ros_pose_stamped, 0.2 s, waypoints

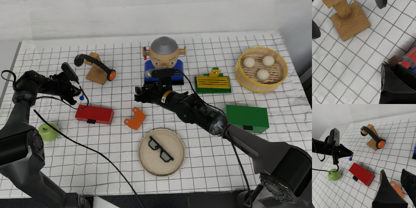R 365 57 240, 59 63 -51, 42 -78 -47, 28. L 439 340 115, 35 -29 -89, -80 -58 -13, 12. Camera 4 3 857, 44 1 -90, -3 -100 -3
right_pose: {position: {x: 0.3649, y: 0.0570, z: 0.2396}, orientation: {x: -0.864, y: -0.102, z: -0.377, w: 0.318}}
right_gripper: {position: 0.0277}
left_pose: {position: {x: 0.4388, y: 0.3404, z: 0.1151}, orientation: {x: 0.860, y: -0.456, z: 0.227, w: 0.047}}
left_gripper: {position: 0.0124}

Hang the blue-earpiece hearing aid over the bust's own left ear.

right_pose: {position: {x: 0.3673, y: 0.0786, z: 0.2292}, orientation: {x: -0.870, y: -0.110, z: -0.355, w: 0.324}}
right_gripper: {position: 0.0282}
left_pose: {position: {x: 0.4386, y: 0.3007, z: 0.1356}, orientation: {x: 0.836, y: -0.468, z: 0.275, w: 0.074}}
left_gripper: {position: 0.0080}
